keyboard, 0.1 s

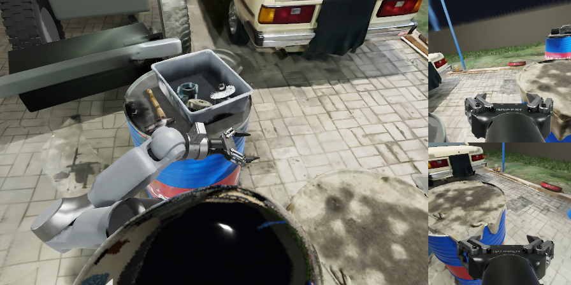R 505 698 -184, 47 57 67, 82 1 -58, 102. L 134 688 586, 90 32 29, 25 15 -96, 90. Camera 866, 0 75 66, 100 0 0

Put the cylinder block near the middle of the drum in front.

L> a14 r2 w21 i4 e1 j5 x1
